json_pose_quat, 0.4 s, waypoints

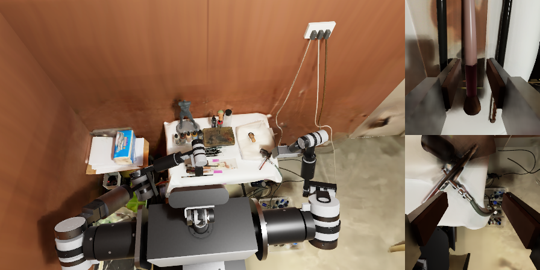R 413 -467 92, 26 3 -96, 0 -100 -3, 52. L 405 -12 26, 0 1 -100, -100 0 0, 25. Camera -163 -2 1285, 53 -4 -84, -8 -100 -1
{"right": {"position": [0.413, -0.467, 0.092], "rotation": [0.016, -0.991, 0.005, -0.132], "gripper": 0.052}, "left": {"position": [0.405, -0.012, 0.026], "rotation": [0.003, -0.708, 0.706, 0.004], "gripper": 0.025}}

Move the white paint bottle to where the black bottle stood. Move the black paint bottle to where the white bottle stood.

{"right": {"position": [0.454, -0.388, 0.132], "rotation": [0.014, -0.978, -0.056, -0.201], "gripper": 0.027}, "left": {"position": [0.439, 0.020, 0.081], "rotation": [-0.040, -0.801, 0.594, -0.058]}}
